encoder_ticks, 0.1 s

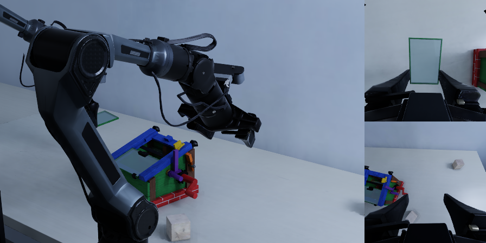R joints 2 64 -39 8 30 -13, 298 -291 207, 66 7 -74, 10 -100 -1, 85. L joints -9 106 -67 0 40 4, 394 245 106, 30 -2 -95, -19 -98 -4, 72. Camera -577 -894 577, 73 61 -31, 64 -77 0
2065,2772,1600,2145,2387,1902,85,1950,3249,1281,2045,2508,2094,72

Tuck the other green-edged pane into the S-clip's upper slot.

2065,2772,1600,2145,2387,1902,85,1844,3202,1239,2061,2526,2256,30
